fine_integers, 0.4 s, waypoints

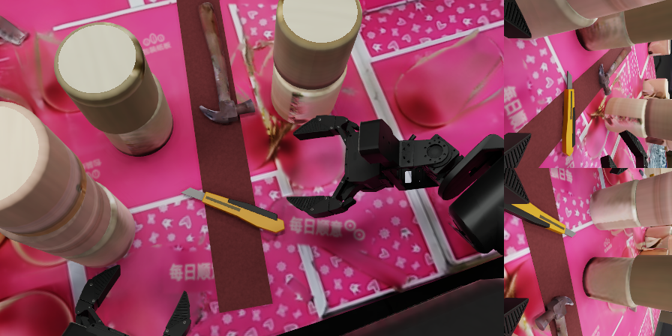R 368 -109 79, 40 74 -54, 88 -47 0, 108. L 280 148 74, 64 -58 -50, -67 -74 1, 108. Camera 149 36 870, 29 -11 -95, -36 -93 0
36764,-10860,7934,-20534,-12278,-11217,10780,27952,14777,7366,22783,-8709,13195,10780

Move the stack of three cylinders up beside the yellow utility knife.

37640,5949,9392,-19207,-13580,-10481,10780,31098,25764,7841,22096,-10244,12345,10780
